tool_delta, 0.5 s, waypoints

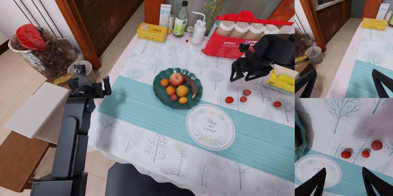R 389 434 345, -1 100 0, 100 1 7, 63. L -213 428 341, -1 34 94, 100 0 1, 99. Base. Camera 568, 0 87 50, 100 0 0

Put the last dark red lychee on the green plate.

R502611544498501517501 L500500500500500500499 B500500500
